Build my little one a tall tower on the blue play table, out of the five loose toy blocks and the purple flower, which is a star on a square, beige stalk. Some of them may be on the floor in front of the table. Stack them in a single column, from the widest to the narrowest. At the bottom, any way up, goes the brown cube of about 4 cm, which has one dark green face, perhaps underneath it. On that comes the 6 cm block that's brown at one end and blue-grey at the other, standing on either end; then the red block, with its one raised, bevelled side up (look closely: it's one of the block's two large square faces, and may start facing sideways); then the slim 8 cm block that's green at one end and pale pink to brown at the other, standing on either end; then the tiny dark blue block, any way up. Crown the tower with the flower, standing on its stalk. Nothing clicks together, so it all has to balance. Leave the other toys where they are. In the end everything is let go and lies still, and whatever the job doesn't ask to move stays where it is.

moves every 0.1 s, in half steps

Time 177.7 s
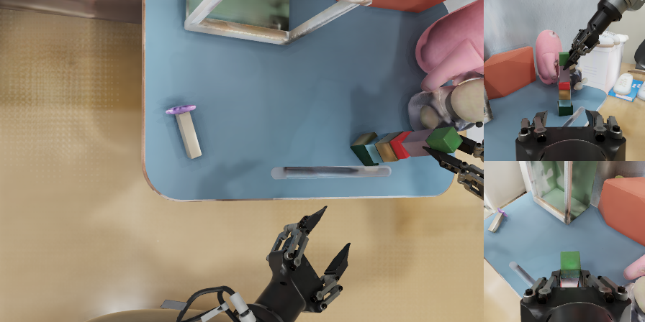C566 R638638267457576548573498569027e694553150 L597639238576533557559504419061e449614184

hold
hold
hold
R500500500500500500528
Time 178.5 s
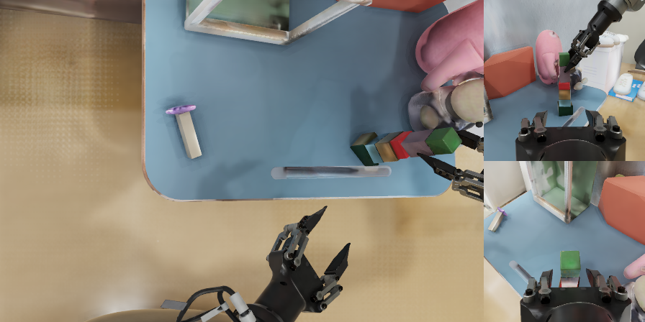C566 R638638267457576548573498569054e694553149 L597639238576533557559504419061e449614184

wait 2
R511480488
R522462476
R531476459
R532498442502504499500
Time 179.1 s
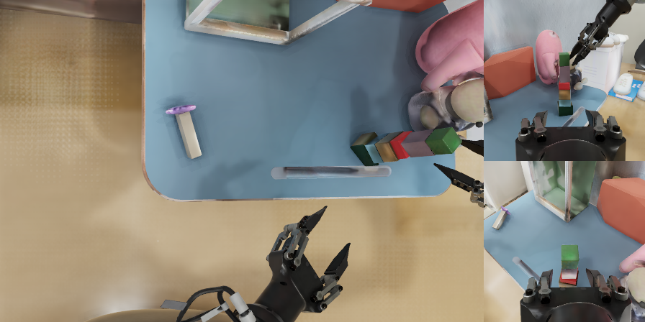C566 R642634261457577548573498569054e695553143 L597639238576533557559504419061e449614184

R522508451
R512528458
R508548460501502502500
R509564449498504501500
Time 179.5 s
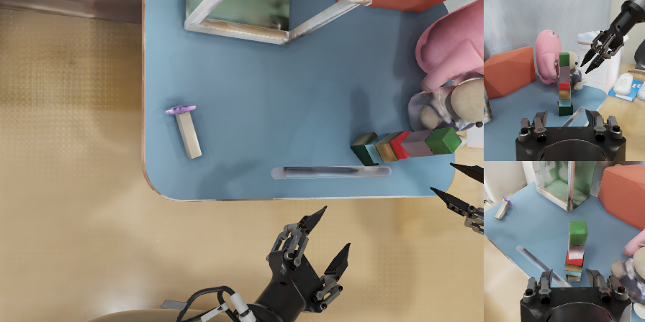C566 R645640253458576549574497567054e696555134 L597639238576533557559504419061e449614184

R507542464
R502540468498502501496
R504550465501504502500
R504568453
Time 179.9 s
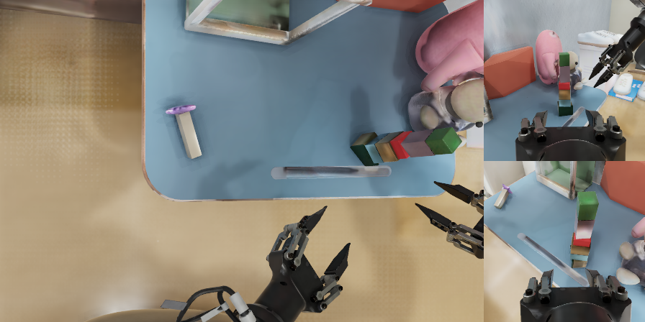C566 R646650246459576550576498565051e696556130 L597639238576533557559504419061e449614184

R502544468
R503542470497502499500
R504550467500504500500
R504568453
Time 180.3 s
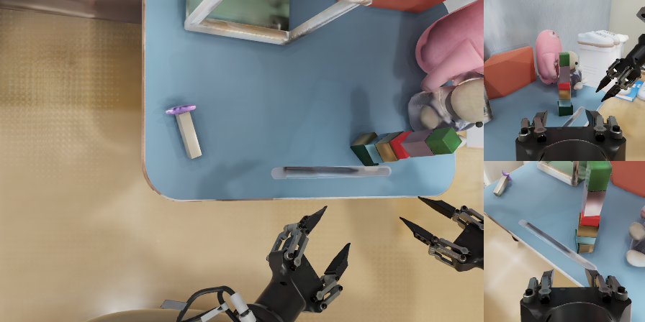C566 R646659240459576551577498564050e696557127 L597639238576533557559504419061e449614184

R502544468
R503542470499502498494
R505550469502504499494
R503568451498504501495
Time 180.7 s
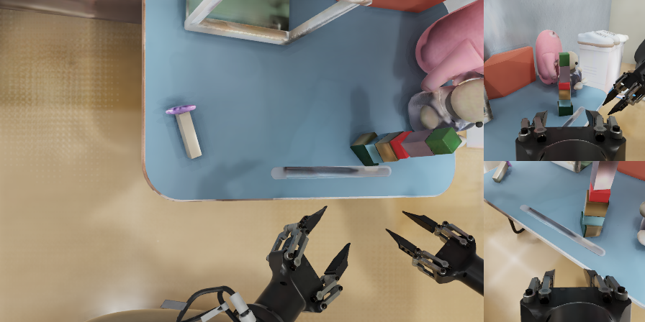C566 R647669234461576552578497563045e696558127 L597639238576533557559504419061e449614184

R504546467
R505544469
R504552467500502500500
R506568452497504499500
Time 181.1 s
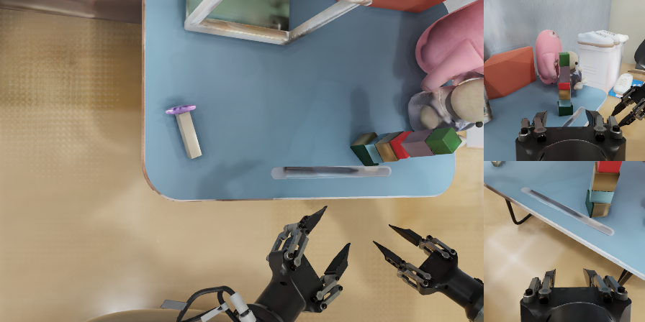C566 R648679227462576553579497561044e696558128 L597639238576533557559504419061e449614184

R503544470
R501542470
R503552470500502500500
R506570452e500520513
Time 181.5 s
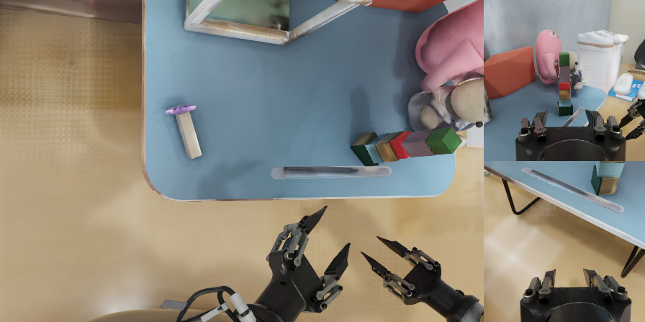C566 R648689220463576553580498560044e696560131 L597639238576533557559504419061e449614184

R502544468e499518504
R505536482502504499500
R505544482504504501500
R504568453
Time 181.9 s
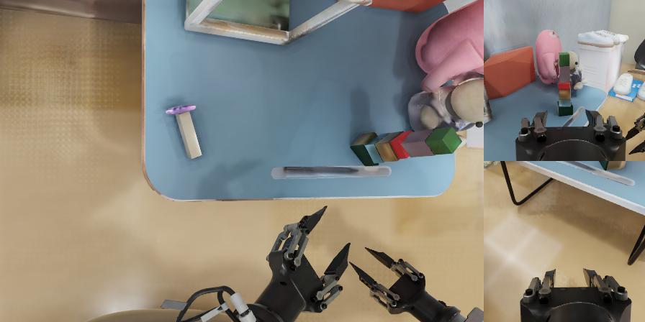C566 R649698215463576554581497558044e696564133 L597639238576533557559504419061e449614184

R505544469497502499500
R504542472
R500552468500502500500
R504568453498504501500
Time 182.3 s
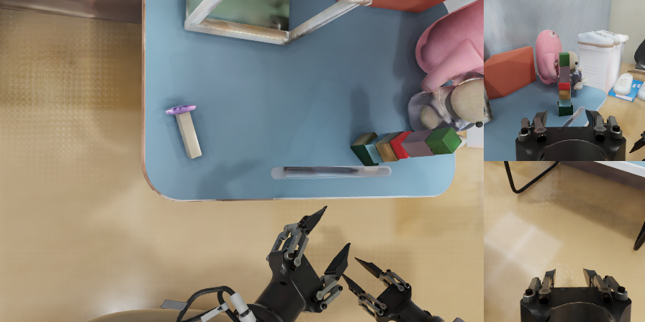C566 R650708208465576555582497557044e695568138 L597639238576533557559504419061e449614184

R503544470
R501544470
R502548472
R502554461497502499500e492538509
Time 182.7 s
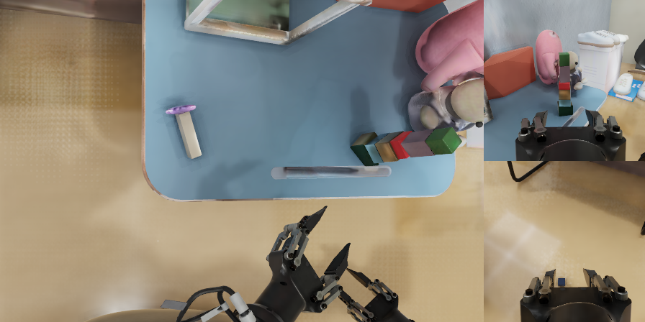C566 R650718202465576555583498556044e694573142 L597639238576533557559504419061e449614184

R504542472e492532502
R502518493
R502516499
R502518493
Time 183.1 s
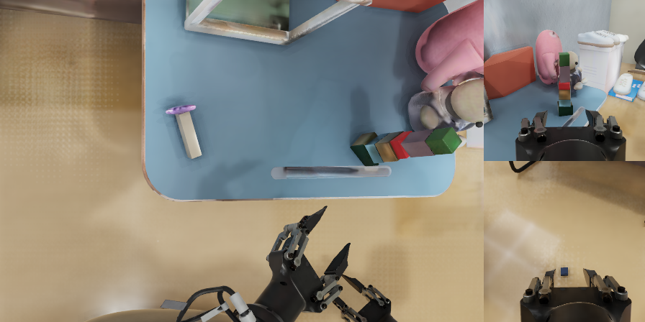C566 R651723199466576555583498555044e693578143 L597639238576533557559504419061e449614184

R500522487
R501518489500502500500
R501516489
R501514489
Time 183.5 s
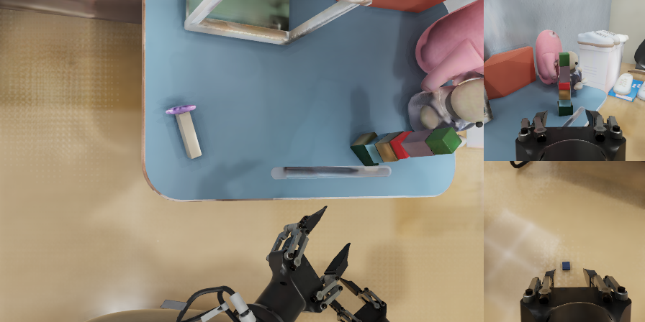C566 R651726197466576555584498554044e692580144 L597639238576533557559504419061e449614184

R501514491
R501514489
R499510492
R501504496
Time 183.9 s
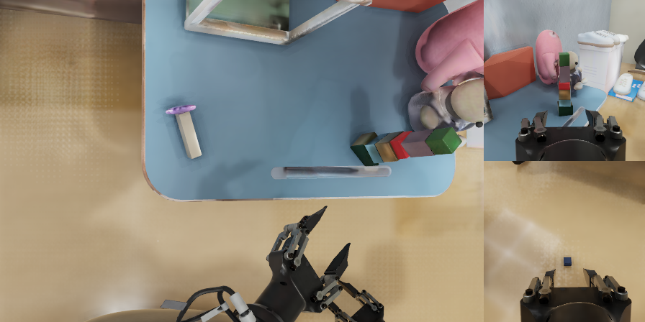C566 R651728195466576555584498554044e692582145 L597639238576533557559504419061e449614184

Re501502491
hold
hold
hold
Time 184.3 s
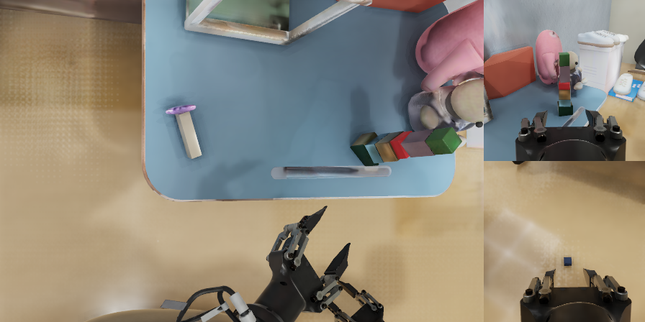C566 R651728195466576555584498554044e692582144 L597639238576533557559504419061e449614184

hold
hold
hold
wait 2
R488522514
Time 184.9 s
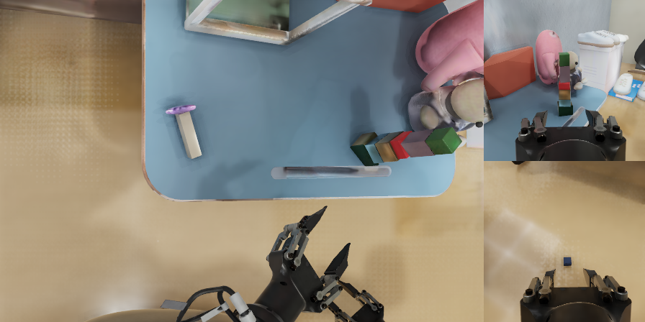C566 R651729195467576555584498554044e691583145 L597639238576533557559504419061e449614184

R478544530
R470546537
R473538534503496501500
R483530524
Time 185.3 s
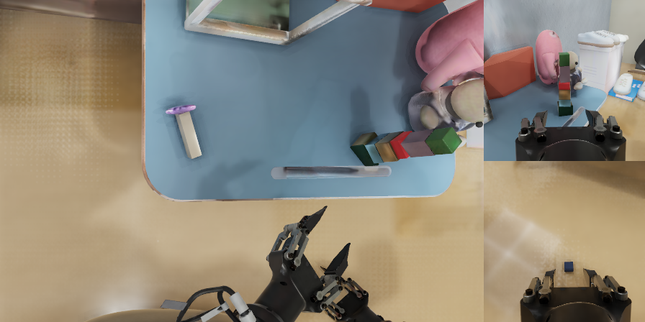C566 R647737201466576555583498555044e688590150 L597639238576533557559504419061e449614184

R487526519e487526504
R487520517500500500486e491522499
R488516516500500500486
R492506513500500500467
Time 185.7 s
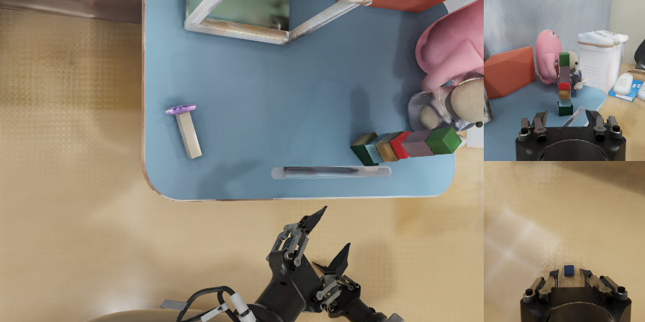C566 R645740204466576555583497555028e686594151 L597639238576533557559504419061e449614184

R495502504500500500474
R498500501500500500484
R498500501500500500494
R498500501500500500494
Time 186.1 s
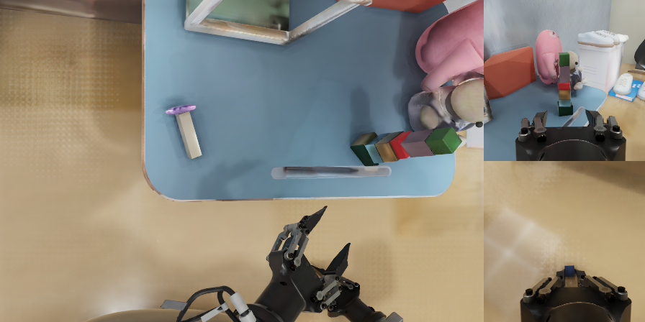C566 R645740204466576555583498555015e686594151 L597639238576533557559504419061e449614184

R498500501500500500493
R498476501
R499454503
R511426507
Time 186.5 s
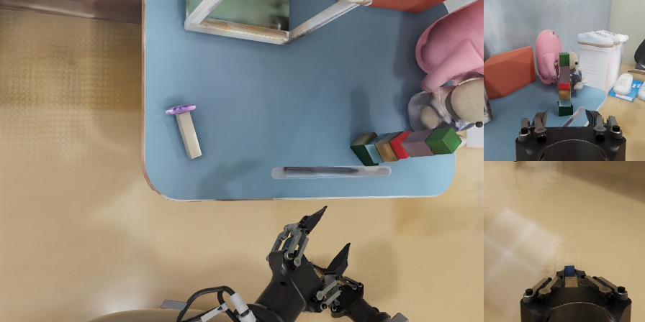C566 R645734205466576555583497556015e688589149 L597639238576533557559504419061e449614184

R520410510500498500490
R529396520500494500490
R535390524500492500490e530418430
R539386530500494500490e524424423
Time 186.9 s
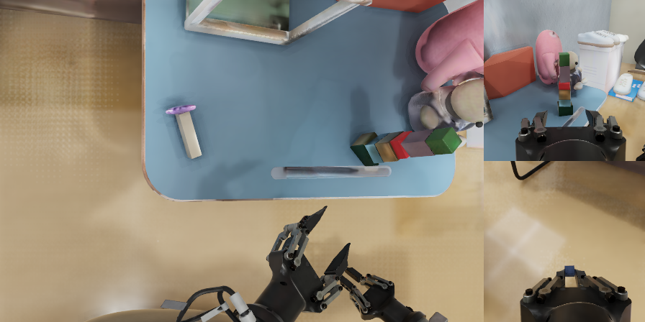C566 R649715208463577551580498560015e694574139 L597639238576533557559504419061e449614184

R544382538503494501490
R537380545504492501490
R538386540504494499490
R529386543502494499490
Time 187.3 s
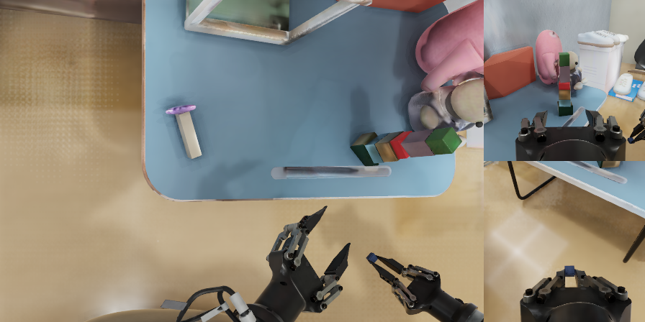C566 R656692215459577550576498565015e696562127 L597639238576533557559504419061e449614184

R523384547502492499490
R518382555504492499490
R514386556504492499490
R504388560503490501490
